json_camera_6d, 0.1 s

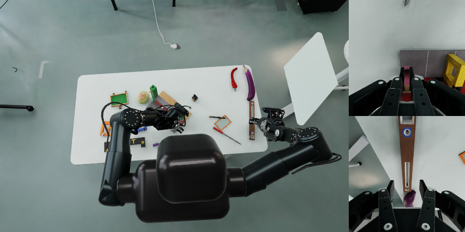R 481 19 1177, 7 -20 98, -99 -11 4, 50. L 3 63 1192, 8 22 97, -75 -63 21, 11. Camera 1214, -1 -31 -95
{"right": {"position": [0.481, 0.019, 1.177], "rotation": [-0.100, 0.974, 0.203, -0.993, -0.111, 0.044], "gripper": 0.050}, "left": {"position": [0.003, 0.063, 1.192], "rotation": [-0.660, 0.744, -0.107, -0.746, -0.633, 0.206], "gripper": 0.011}}

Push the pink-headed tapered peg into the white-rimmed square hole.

{"right": {"position": [0.481, 0.019, 1.177], "rotation": [-0.101, 0.974, 0.204, -0.993, -0.112, 0.043], "gripper": 0.050}, "left": {"position": [0.008, 0.059, 1.193], "rotation": [-0.661, 0.743, -0.102, -0.745, -0.635, 0.205], "gripper": 0.000}}
